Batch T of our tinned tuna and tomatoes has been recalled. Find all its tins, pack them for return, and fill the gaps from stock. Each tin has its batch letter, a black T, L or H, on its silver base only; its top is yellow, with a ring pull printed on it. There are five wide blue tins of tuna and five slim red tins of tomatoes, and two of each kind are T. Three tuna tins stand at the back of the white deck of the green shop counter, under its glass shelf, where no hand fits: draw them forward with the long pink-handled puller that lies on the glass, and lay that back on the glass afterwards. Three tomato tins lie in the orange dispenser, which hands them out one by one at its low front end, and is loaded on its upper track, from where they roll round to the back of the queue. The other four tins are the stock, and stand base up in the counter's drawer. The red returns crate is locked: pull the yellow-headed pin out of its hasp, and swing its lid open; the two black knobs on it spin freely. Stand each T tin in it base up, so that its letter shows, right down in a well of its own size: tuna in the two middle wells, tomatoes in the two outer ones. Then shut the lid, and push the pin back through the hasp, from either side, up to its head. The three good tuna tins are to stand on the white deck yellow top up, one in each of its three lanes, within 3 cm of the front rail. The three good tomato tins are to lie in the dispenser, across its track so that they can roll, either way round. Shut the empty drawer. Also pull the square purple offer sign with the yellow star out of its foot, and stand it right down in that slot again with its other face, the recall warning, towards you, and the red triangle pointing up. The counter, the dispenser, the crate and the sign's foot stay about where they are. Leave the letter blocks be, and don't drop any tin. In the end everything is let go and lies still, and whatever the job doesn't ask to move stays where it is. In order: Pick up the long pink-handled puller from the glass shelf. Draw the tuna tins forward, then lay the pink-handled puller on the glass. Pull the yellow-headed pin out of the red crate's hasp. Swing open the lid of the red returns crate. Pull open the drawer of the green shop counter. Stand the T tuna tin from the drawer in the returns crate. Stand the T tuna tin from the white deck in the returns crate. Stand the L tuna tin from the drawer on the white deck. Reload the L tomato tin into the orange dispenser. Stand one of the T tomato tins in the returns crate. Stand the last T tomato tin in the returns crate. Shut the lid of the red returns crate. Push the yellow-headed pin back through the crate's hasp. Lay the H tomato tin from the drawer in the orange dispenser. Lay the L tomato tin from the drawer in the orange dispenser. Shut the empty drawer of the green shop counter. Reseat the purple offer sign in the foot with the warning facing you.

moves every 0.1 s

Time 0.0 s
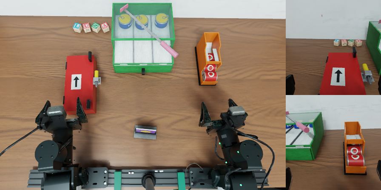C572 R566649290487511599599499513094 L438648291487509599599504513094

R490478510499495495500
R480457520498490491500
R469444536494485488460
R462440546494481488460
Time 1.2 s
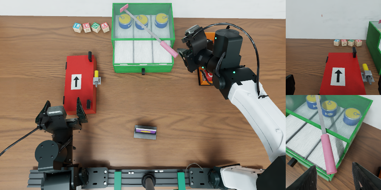C572 R537643341455557569579491560041 L438648291487509599599504513094

R460505547498482496500
R466496539502484497500
R477496521502490500500
R485503506500495503500
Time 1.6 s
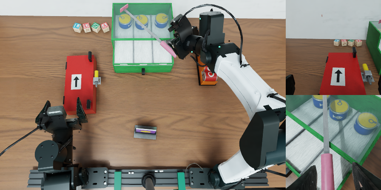C572 R530648351449561560571491569041 L438648291487509599599504513094

R491503499499497503500
R492501499500498503500
R493501499
R493502499
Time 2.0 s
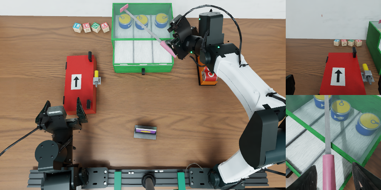C572 R529648352448561560571492570041 L438648291487509599599504513094

R493501499
R493501499
R494502499
R496502499
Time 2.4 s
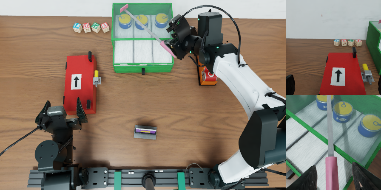C572 R528648351447560559570493571041 L438648291487509599599504513094

R498502500
hold
hold
hold
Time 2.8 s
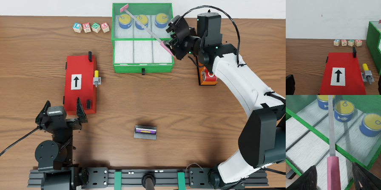C572 R528649351446560559570494571041 L438648291487509599599504513094

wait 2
R500509500497501499500
R500520500493503498500
R500526500492503497500
R502524501493503497500
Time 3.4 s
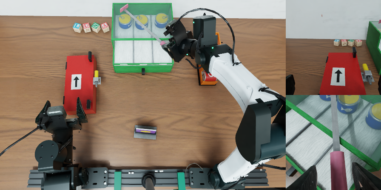C572 R526655351447564555570498571041 L438648291487509599599504513094

R504517503496502497500
R505514503497502498500
R505508502498502498500
R505503502499502498500
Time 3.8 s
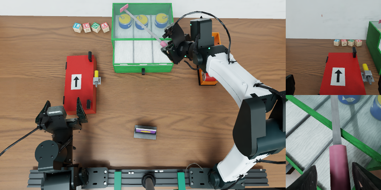C572 R526660351447567552571500571041 L438648291487509599599504513094

R505500502
R505500502
R505500502
R505500502
R504499502
R503498503
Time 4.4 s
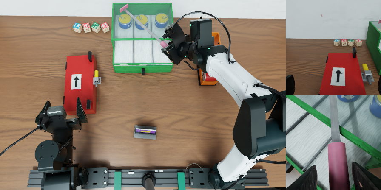C572 R527660350449568552571500570041 L438648291487509599599504513094

R502497503
R501497503
R500496503
R500496502
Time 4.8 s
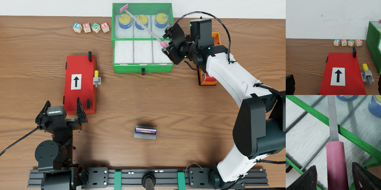C572 R527660351449568553572499570041 L438648291487509599599504513094

R499497502
R499498501
R500498501
hold
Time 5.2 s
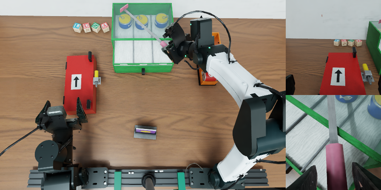C572 R527660351449568553572499570041 L438648291487509599599504513094

hold
hold
hold
R499500500500500500460 L500487500494506504500
R499500500500500500460 L500474500488511509500
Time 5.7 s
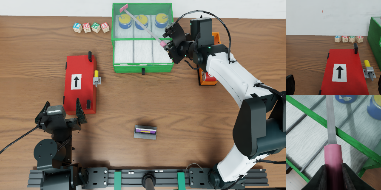C572 R527660351449568553572499570019 L437650291486517598599505514094

R500500500500500500483 L506455502485524508500
R500500500500500500483 L517440505486536505500
R500500500500500500483 L521439506493540501500
L522437505501540499500
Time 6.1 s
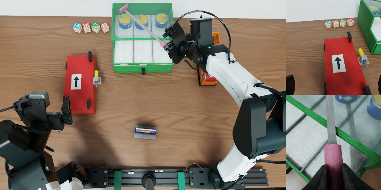C572 R527660351449568553572499570019 L434639291506540591600503492094

R500476499505500501490 L526460504506532497500
R500453497511500502490 L529482505508525496500
R494434484507506502490 L525493502506516497500
R488418469504511501490 L515497500504509497500
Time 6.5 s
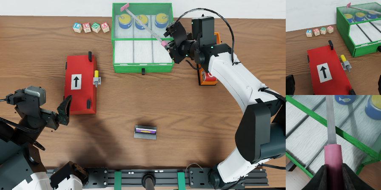C572 R527654348452569553574499568019 L439633292525536590596500473094

R478417455499515502490 L510499500502506498500
R473424447495518502490 L508498500502505499500
R475439441492522502490 L507497500502504499500
R477449440492526501490 L507498500502504499500
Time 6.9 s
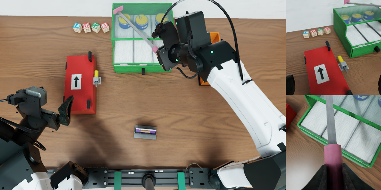C572 R516636327460578549581505558019 L440633292528535589596499471094

R478457439494530501490 L506499500501503499500
R478461439498534501490 L504499500
R474484444502536498490 L502499500
R471504450505538496490
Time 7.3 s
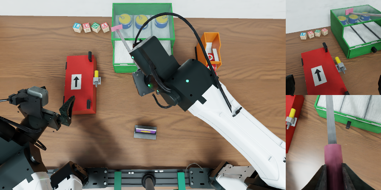C572 R503632303478585548592503538019 L441633292530534589595499468094

R468527461510537497490
R463542471516536499490
R464550478520532502490
R467552480522528503490
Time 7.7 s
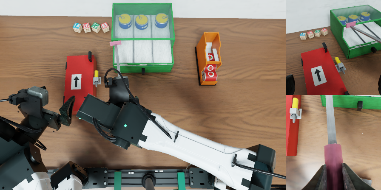C572 R485646288494580559599497514019 L441633292530534589595499468094

R481550491521522503490
R493549500519517502490
R507546516511512500490
R514544527505507498490
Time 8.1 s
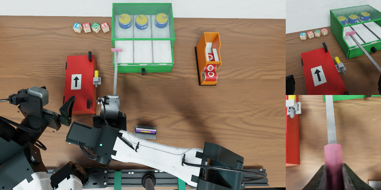C572 R478664287498572569600502501019 L441633292530534589595499468094

R511521543503504498490
R510502558504502498490
R509488563504501498490
R505480561504498498490
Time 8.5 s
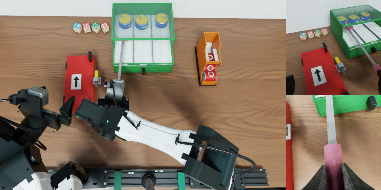C572 R480666304501571571600504495019 L441633292530534589595499468094

R507474561504498497490
R510472562504498496490
R507491530501498495490
R503506499500498495490
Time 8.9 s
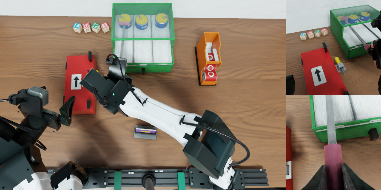C572 R482662319500571570600503496019 L441633292530534589595499468094

R501508489500499496490
R501507490501499496490
R505507495501500496490
R508507497501501496490
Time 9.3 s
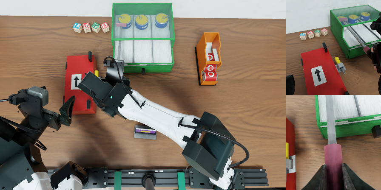C572 R480662317499571570600503499019 L441633292530534589595499468094

R508507497501501496490
R508507497501501496490
R506503499501501497490
R503500500
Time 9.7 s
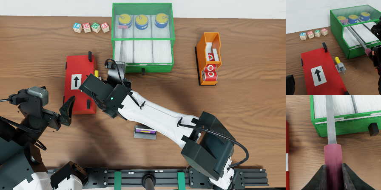C572 R481664316501571570600500498019 L441633292530534589595499468094

R502499500
hold
hold
hold
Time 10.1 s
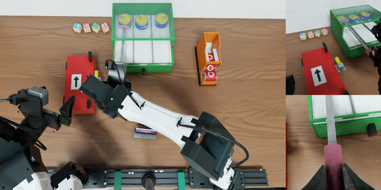C572 R482665316503571570600499498019 L441633292530534589595499468094

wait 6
R506490519503501495490
R513482537505503488490
R504482550504501493490
R499488559503500500490
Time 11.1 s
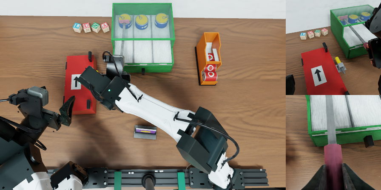C572 R482663324507570571600493497019 L441633292530534589595499468094

R501491554503499501490
R502492546502499500490
R504487541
R506483541
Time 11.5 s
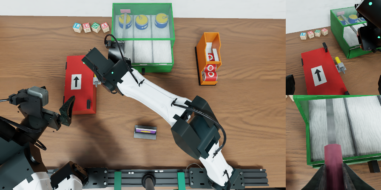C572 R483662337507570571600492498019 L441633292530534589595499468094

R500494522
R493506504500499501490
R492507498
R495506499
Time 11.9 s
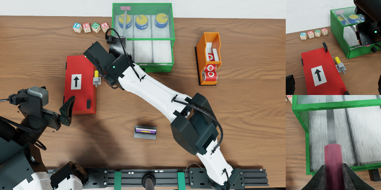C572 R483662340506570571600493498019 L441633292530534589595499468094

R496506499
R498506500
R498506501
R498506501
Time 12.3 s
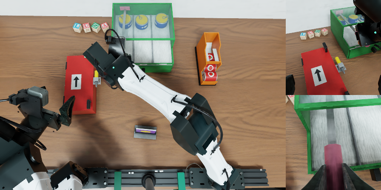C572 R483662340506570571600493498019 L441633292530534589595499468094

R499506500
R499505500
R500502500
hold
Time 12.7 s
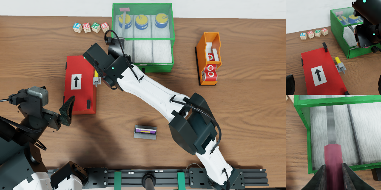C572 R482663340506570571600493498019 L441633292530534589595499468094

hold
hold
R499492501504501508490
R499484501509501515490
R503502497503501509490
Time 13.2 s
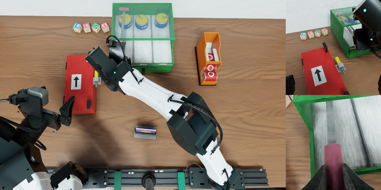C572 R481667340502567574600500497019 L441633292530534589595499468094

R505510496498500502490
R503507497
R503506497
R503506497
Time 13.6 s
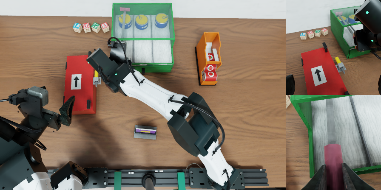C572 R481668340502566575600501497019 L441633292530534589595499468094

R503506497
R504491488500500502490
R504476479503501503490
R502476463503501503490
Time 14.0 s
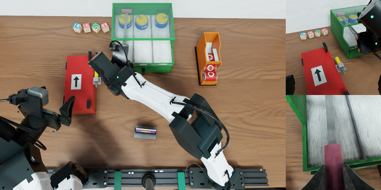C572 R483669338503567575600500496019 L441633292530534589595499468094

R497476453503500504490
R495479445503500504490
R497480444503501503490
R498481445503502504490
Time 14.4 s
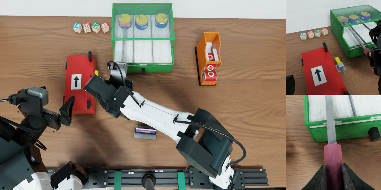C572 R483669317503569573600498498019 L441633292530534589595499468094

R497480447504502505490
R497475456506503506490
R497472462507504507490
R501469472508504507490
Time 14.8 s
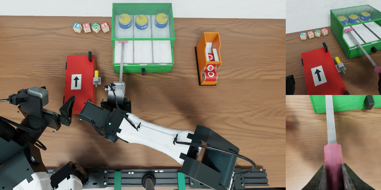C572 R482671299503570571600497499019 L441633292530534589595499468094

R503468477508504505490
R499482487505503504490
R491498495502502505490
R499485519503501505490
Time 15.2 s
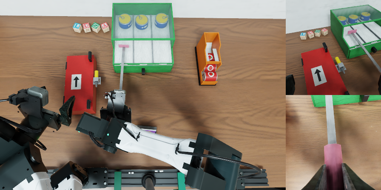C572 R482669294502569572600500498019 L441633292530534589595499468094

R507471538505500505490
R530470542505498502490
R550469539505497500490
R559463531505494500490
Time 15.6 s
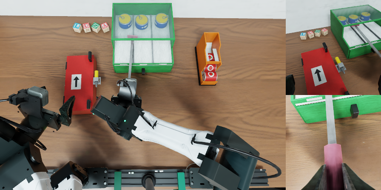C572 R493667305501568573600503496019 L441633292530534589595499468094

R557458528506492501490
R537469542504492499490
R518478558504494497490
R504481565505496497490
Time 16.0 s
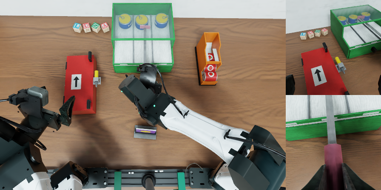C572 R507664317499569573600503499019 L441633292530534589595499468094

R495482564505496498490
R492481557505495499490
R492480553505495500490
R496479549505496500490
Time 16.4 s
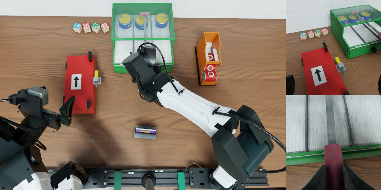C572 R507664334499569573600500501019 L441633292530534589595499468094

R499477546504497499490
R494488524502497500490
R487499503501497501490
R487500497501497502490
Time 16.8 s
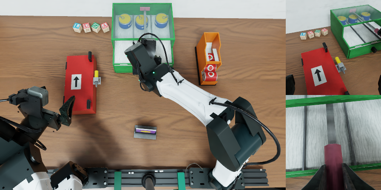C572 R507664339499569572600499502019 L441633292530534589595499468094

R490498499502498502490
R493497501
R494495503
R494495503
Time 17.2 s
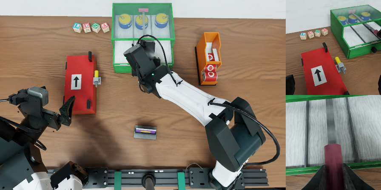C572 R506665339498569572600500502019 L441633292530534589595499468094

R494494503
R495495502
R496496502
R497496502
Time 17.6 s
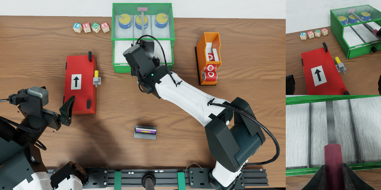C572 R505665339497568573600501503019 L441633292530534589595499468094

R498497502
R498497502
R498496502
R498496502
R498496502
R498496502
R499497501
R500498501
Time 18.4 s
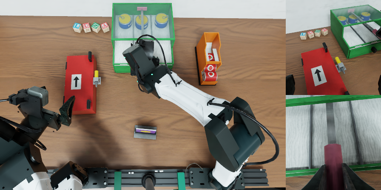C572 R505664339497568573600501503019 L441633292530534589595499468094

R500498500
R500498500
R500498500
hold
R500498500
R500498500
R500498500
hold
R500498500
R500497507503501492490
R500497513507501485490
R500509506503501488490
R504519496498501494490
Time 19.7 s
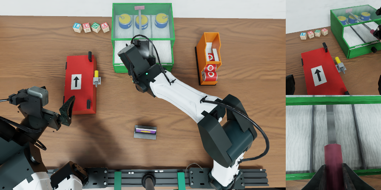C572 R503665341501567574600493505019 L441633292530534589595499468094

R506516495497502498490
R507515496497502498490
R507515496497502498490
R507515496497502498490
R509504487500503499490
R511492479503504500490
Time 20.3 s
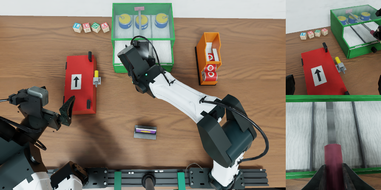C572 R503667339502567574600492505019 L441633292530534589595499468094

R511492461503504500490
R510488450503503501490
R510491444502503501490
R513495443501504501490
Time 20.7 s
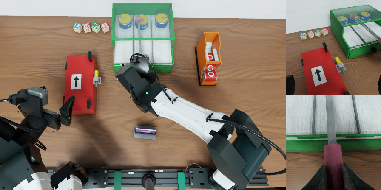C572 R503666323501567574599491506019 L441633292530534589595499468094

R515497443501505500490
R515498444502506501490
R513496450503506502490
R514496456503506502490
